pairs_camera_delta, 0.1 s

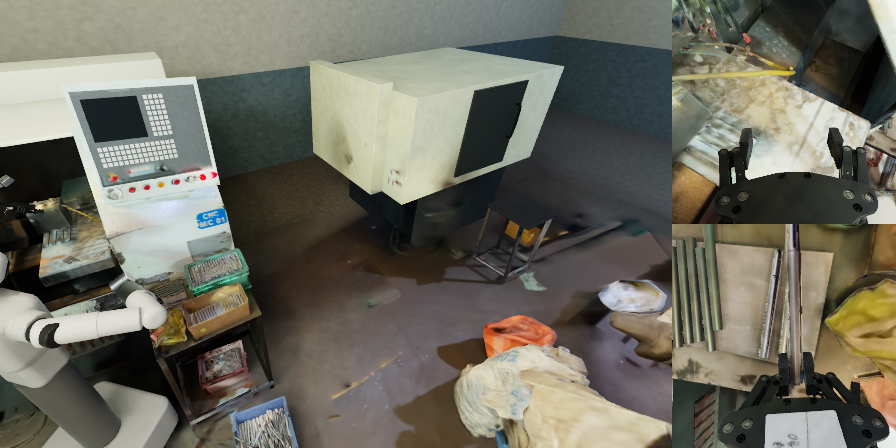R -868 381 1634, 20 50 84, 63 59 -50, 13. L -1362 -69 1503, 41 5 91, 86 30 -40, 68. Camera 1383, 0 -80 -60

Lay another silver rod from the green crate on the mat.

R: position x=-5 y=+29 z=+17 rotation rx=-0.5 ry=+3.5 rz=+2.8 grip=-13 | L: position x=+0 y=+0 z=+0 grip=+1
